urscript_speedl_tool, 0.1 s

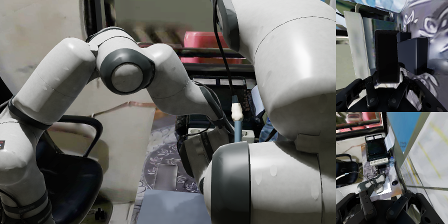R 242 271 845, 17 89 43, 94 -1 -34, 89. L 142 777 1133, 7 39 92, -8 92 -38, 75. Camera 828, 0 45 89, 100 0 0

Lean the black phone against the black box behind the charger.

speedl(in_tool([0.000, 0.000, 0.000, 0.00, 0.00, 0.00]), a=5) # right
rq_move(0) # right
speedl(in_tool([0.000, 0.008, 0.010, -0.23, 0.01, 0.00]), a=5) # left
rq_move(155) # left
